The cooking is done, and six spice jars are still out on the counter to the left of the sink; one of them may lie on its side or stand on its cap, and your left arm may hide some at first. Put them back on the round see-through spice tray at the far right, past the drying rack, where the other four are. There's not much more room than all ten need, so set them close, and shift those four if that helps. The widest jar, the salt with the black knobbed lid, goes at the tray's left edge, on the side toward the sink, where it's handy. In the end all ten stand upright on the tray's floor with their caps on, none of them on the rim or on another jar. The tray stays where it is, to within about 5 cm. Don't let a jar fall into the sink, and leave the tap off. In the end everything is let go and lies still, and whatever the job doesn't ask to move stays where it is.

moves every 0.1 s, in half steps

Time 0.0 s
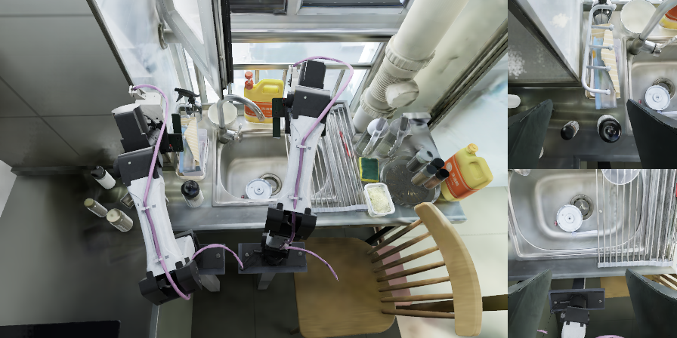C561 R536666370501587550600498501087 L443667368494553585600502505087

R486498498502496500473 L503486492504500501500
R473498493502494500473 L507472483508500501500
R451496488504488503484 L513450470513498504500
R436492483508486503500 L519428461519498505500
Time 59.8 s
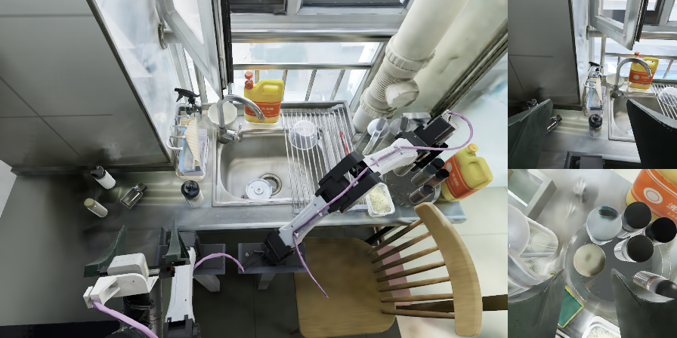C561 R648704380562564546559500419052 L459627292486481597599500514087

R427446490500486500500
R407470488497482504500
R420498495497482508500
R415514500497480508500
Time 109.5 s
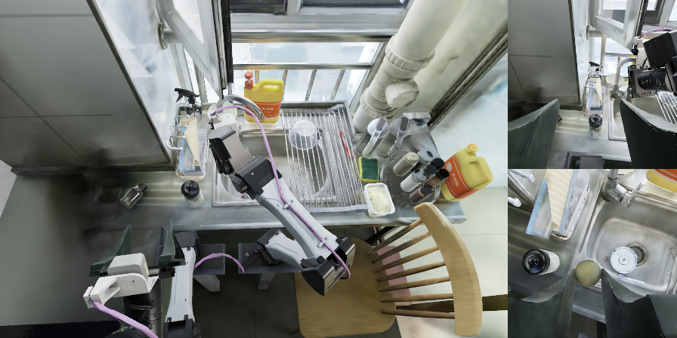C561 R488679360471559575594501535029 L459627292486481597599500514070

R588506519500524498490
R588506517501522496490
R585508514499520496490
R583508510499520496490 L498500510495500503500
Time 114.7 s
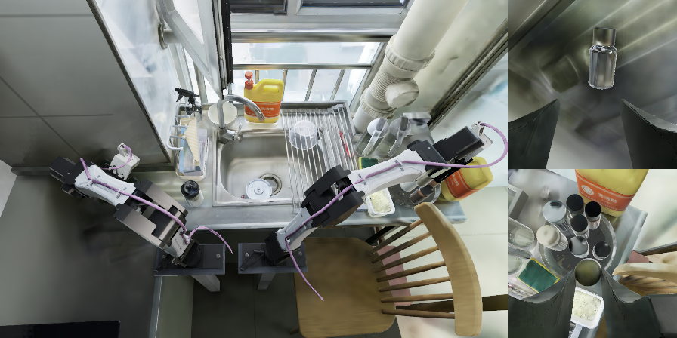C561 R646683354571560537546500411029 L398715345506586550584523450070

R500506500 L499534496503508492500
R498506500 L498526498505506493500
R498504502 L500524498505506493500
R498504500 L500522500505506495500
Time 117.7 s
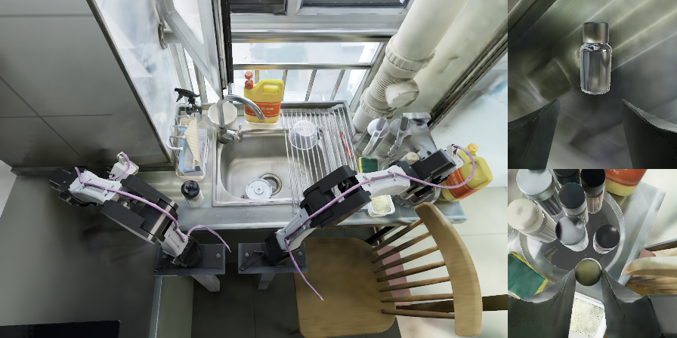C561 R645707353570561536546500411029 L397723343512585552582520447070

R500530498 L502536511
R502532498 L506546515500504498500
R502530498 L508546513
R502530498 L512542514
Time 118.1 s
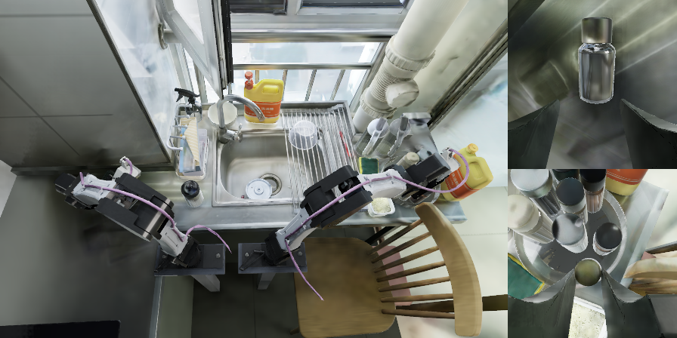C561 R645711353572559537546500411029 L396731344512585552582521447070

R502526498 L512532514
R500518498 L512520512
R502512498 L510516512
R504510499 L510514512
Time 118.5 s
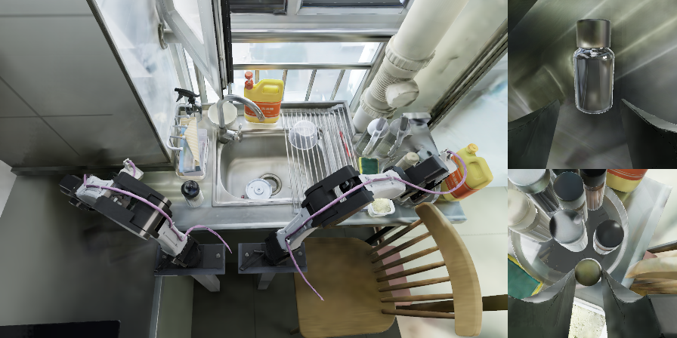C561 R645713353571560537546500411029 L396734345512585552582521446070

R504510499 L510518512
R504510499 L511520510
R506508501 L511518510
R506508501 L511518510
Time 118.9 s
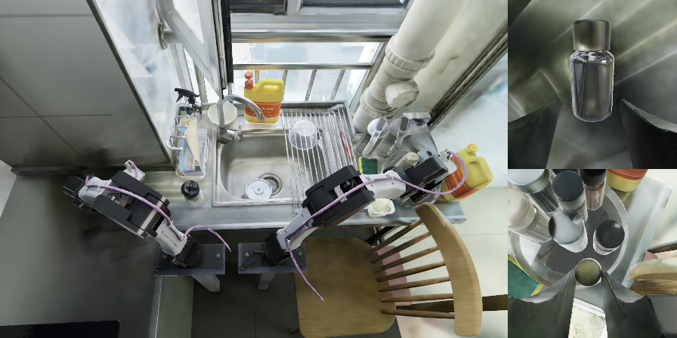C561 R645714353571560536546500411029 L397737345512584552582521446070

R504508499 L509510510
R504502501 L509506510
R504502501 L509502510
R504502501 L509502510
R504502499 L507502507
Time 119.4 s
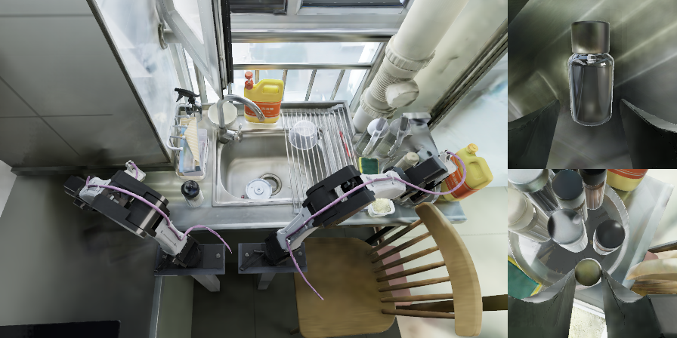C561 R645715353571560536546500411029 L397738346513584552582521446070

R504502499 L507502507
R504502499 L505500505
R504502499 L504500503
hold
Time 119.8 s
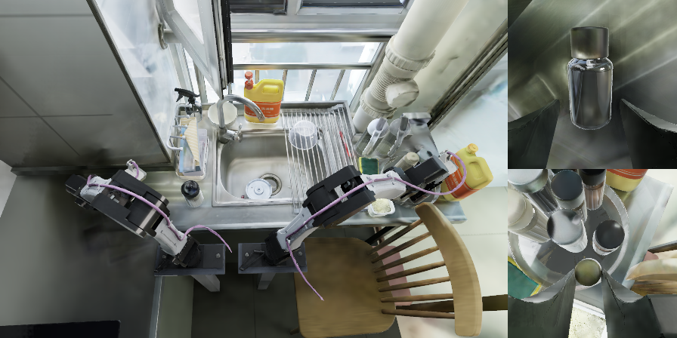C561 R645715353571560537546500411029 L398738347513584552582520446070

hold
hold
hold
hold
hold
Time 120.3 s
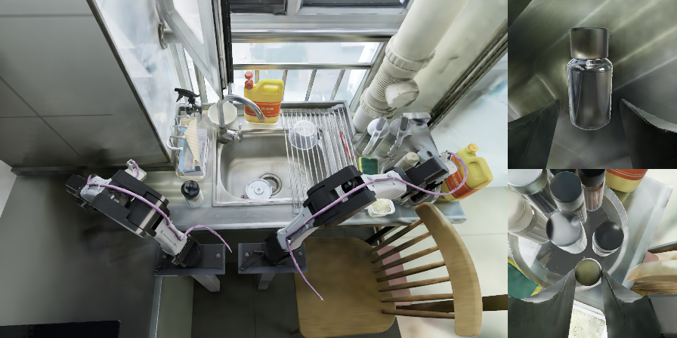C561 R646715353571560537546500411029 L398738347513584552582520446070

R498502502500500500514 L500500500500502502460
R498500502500500500507 L500500500500500502460
R498500500500500500506 L500500500500500502460
R498494500 L500500500500500502460
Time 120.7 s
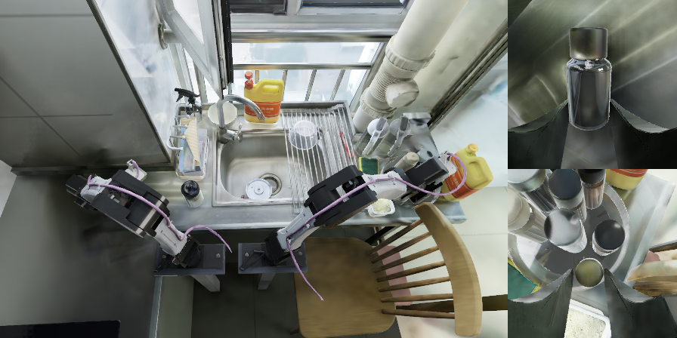C561 R646716353571561536546500411036 L398738347513584552582520446044

R498492500 L500500500500500502460
R498490500 L500500500498500502460
R498492502
R496474499 L491484503501500506490
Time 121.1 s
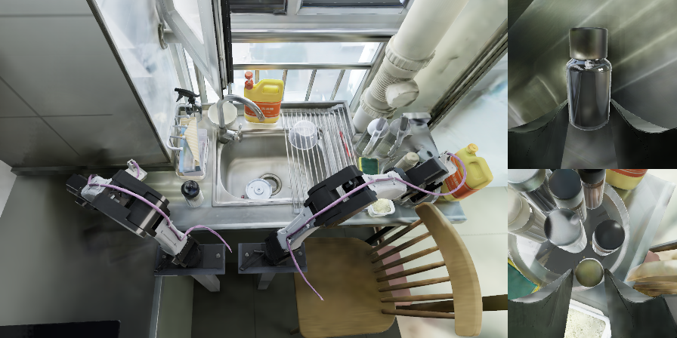C561 R646716353570561536546500411036 L398738347513585552582521446044

R492458497 L483468505504500511490
R490430496 L490444500505500509490
R494394497503498492500 L497422495505500509490
R476376510503490494500 L499400494507498509490
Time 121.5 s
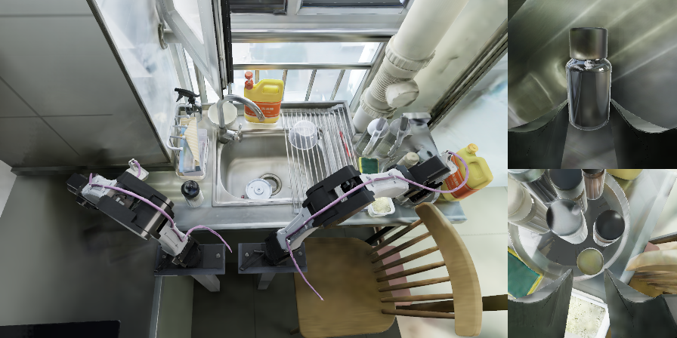C561 R643712352567566535546501411036 L401734344515586549582517446044

R452382522504480499500 L488388498510498512490
R438422532503472505500 L490384498510498512490
R432458543503468509500 L494386497509500510490
R431484549502466511500 L497392495509500510490
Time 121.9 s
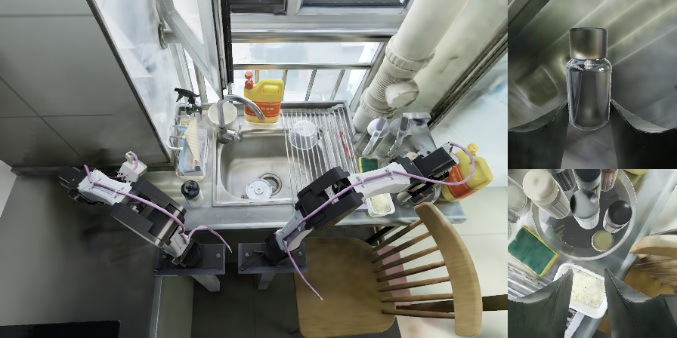C561 R634704353559570540553504415036 L405720343515586549582516445044

R424492554504464511500 L507398505510502512490
R419490549504462513500 L522402512508504513490
R411494544504462515500 L532406517508506512490
R406502541504462515500 L543424532508508513490
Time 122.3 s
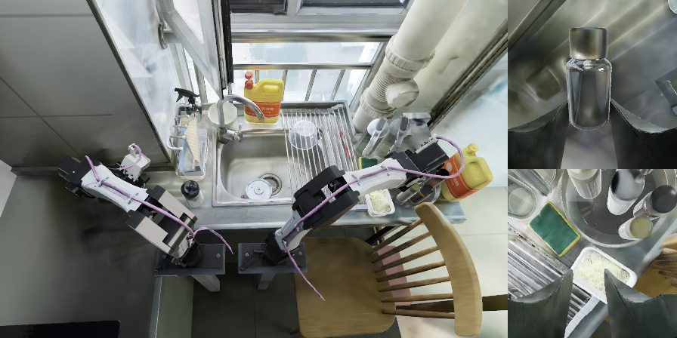C561 R624705358546575548564509424036 L411709343515586549580519443044

R402506538505462517500 L550442541510510514490
R401508534505464519500 L558456542508510512490
R399506534505464519500 L562470539509508510490
R395504531507464519500 L569482536509506508490
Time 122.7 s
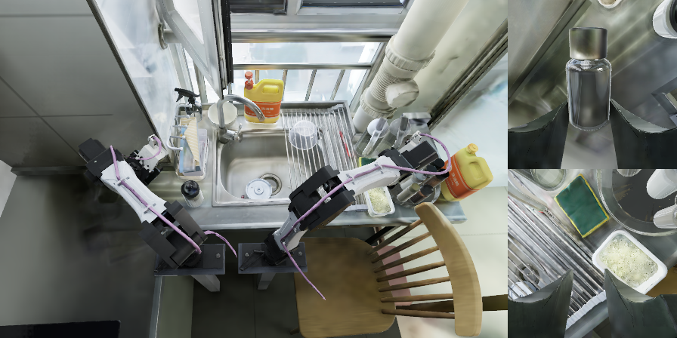C561 R612708361530578554573517434036 L421704350514585550572527436044

R398502529507464519500 L568488530507506505490
R396500525509464522500 L571488524510506504490
R392500524509464522500 L571490522511506504490
R395498523509464522500 L572488520512504502490
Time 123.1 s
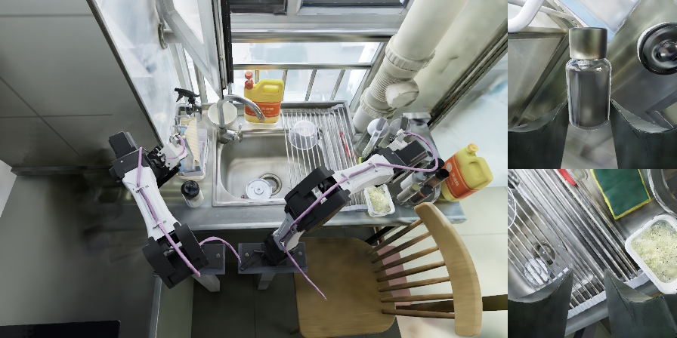C561 R598709364513580558579527445036 L434704355515584553564532431044

R393494520510464522500 L572488516514504500490
R392492516510464522500 L575488513514504498490
R392492514510466522500 L572490508515504496490
R390488512512466522500 L572488504517504495490
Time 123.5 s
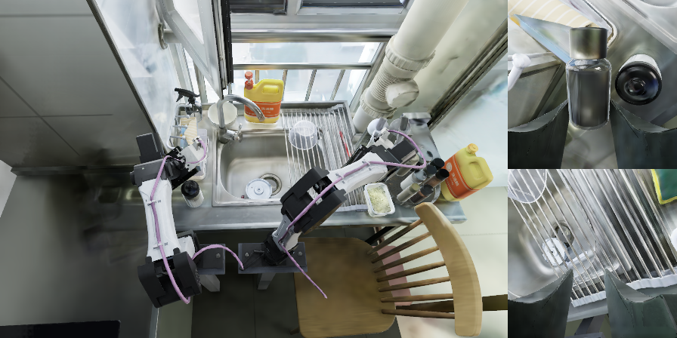C561 R585709365495580560582538457036 L448704358519579558558538428044

R389484510514468525500 L575488500517506493490
R391484508514470525500 L573488498516506490490
R391480506514470527500 L572488496516506489490
R390478504513470529500 L572488492517506485490
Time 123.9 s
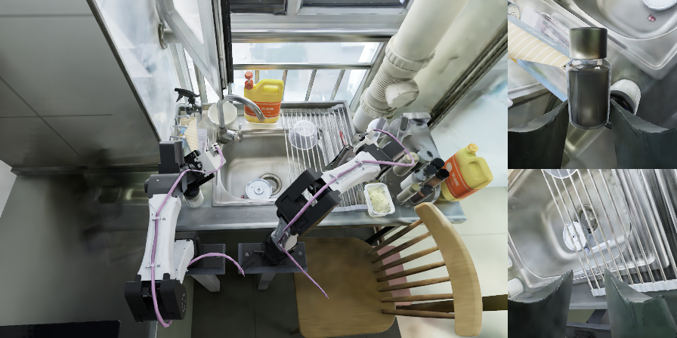C561 R571708365477576561581550469036 L462705358528573563553542427044

R394476502516470527500 L571488488517506485490
R395472498518472527500 L572486484515506480490
R391468496517472529500 L572488480514506478490
R395468496517474529500 L566488479514506478490
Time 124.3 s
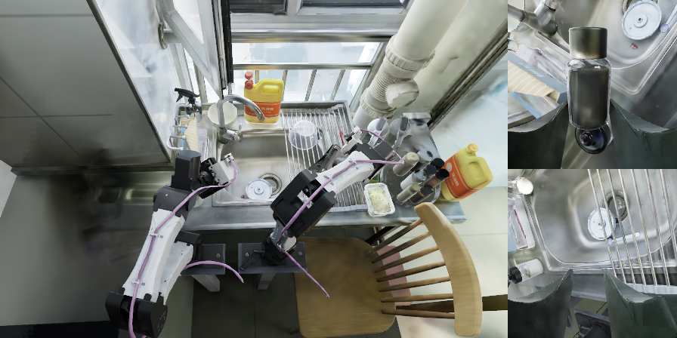C561 R557705363460569560576562480036 L476705354541564565550544425044

R395466495519474532500 L565486473512506476490
R396462491519476534500 L564484470511508473490
R402460492519478532500 L560486472509506473490
R404454490521480532500 L533486485505500481490
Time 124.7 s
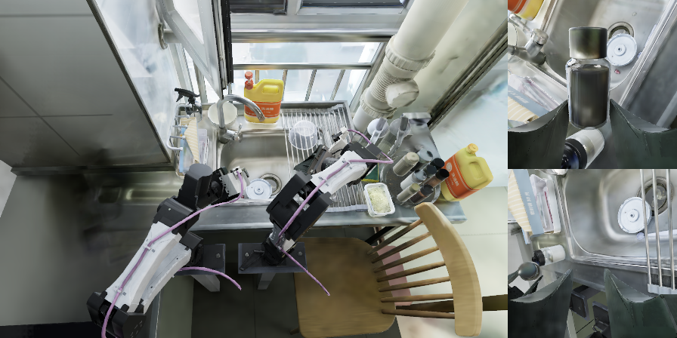C561 R543701361444559558567574490036 L488704348555554564548542423044

R401452487521480534500 L509486497502494488490
R409452487519482534500 L497484508503492494490
R409452485519484534500 L497482508505494495490
R412452483519488534500 L497482508507496497490
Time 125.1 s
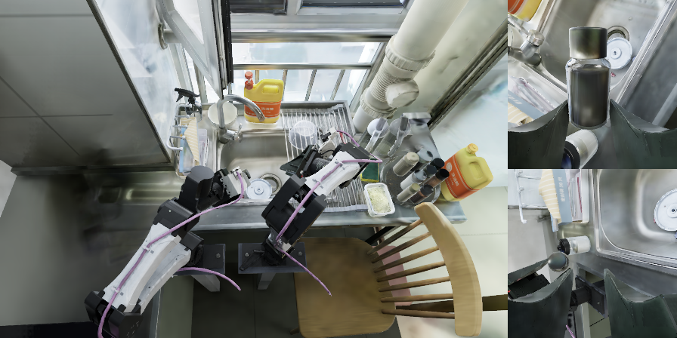C561 R531695358431546556555584498036 L489704348555553564550540423044

R414454483519490534500 L497482508507496497490
R437462489516494525500 L497484506507496497490
R445474489513496520500 L497486506
R448484485510496516500 L497490504
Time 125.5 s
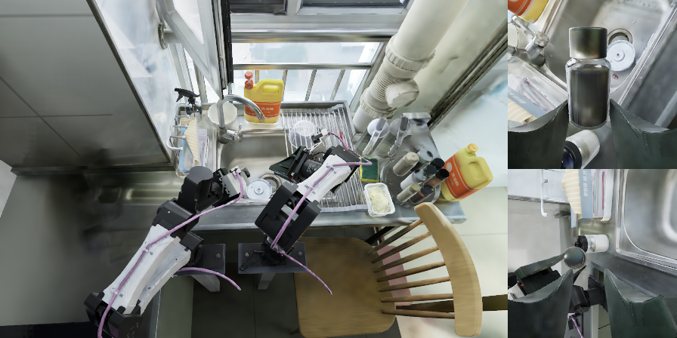C561 R522692356426536556546588505036 L489703348555551566552541425044

R446490485506496515500 L500492502
R453492488504498515500 L500492502
R460490487501498516500 L500492502
R464490488499498516500 L500494500
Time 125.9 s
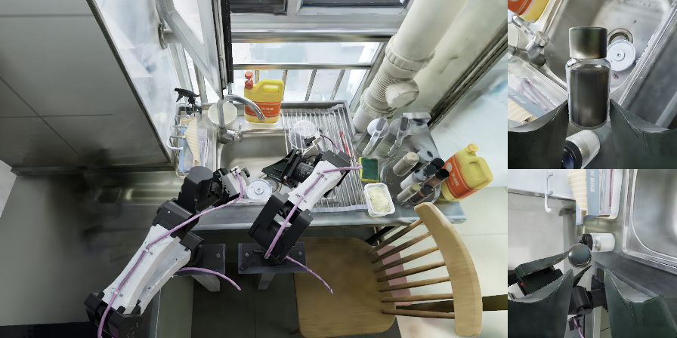C561 R517692354424533556544589507036 L489703348555551566552542425044

R465492490502498512500 L502494500
R467492490502498512500 L502494500
R466490488500498514500 L500494502
R469492489498498514500 L500496502
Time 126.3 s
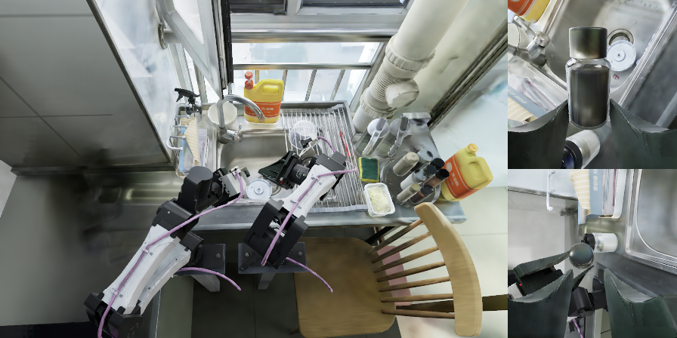C561 R514692353424532557543590508036 L489703348555551566552542425044

R473492491498498512500 L502494500
R479492492500498512500 L502496500
R483492493500498512500 L500496500
R485492495500498510500 L500496500
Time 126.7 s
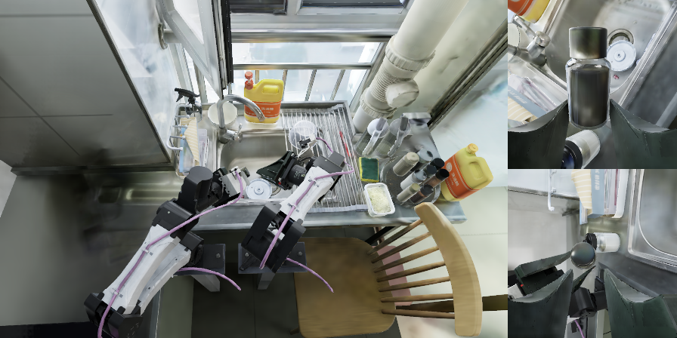C561 R513692353424532557542590507036 L489703348555551567552542425044

R485492495500498510500 L502496500
R485494493501498508500
R487494496501498506500
R492494497
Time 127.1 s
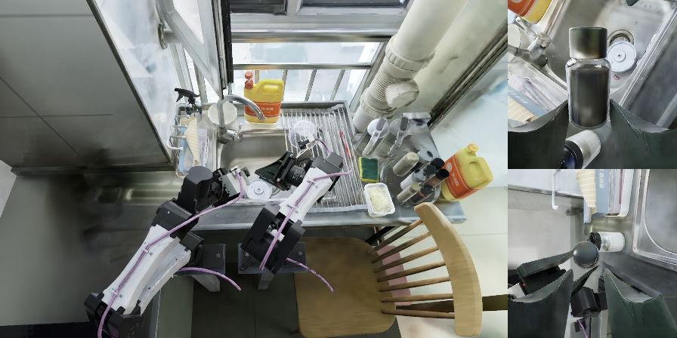C561 R512691353423529556540592507036 L489702349555551567552542426044

R496496499
hold
hold
hold
hold
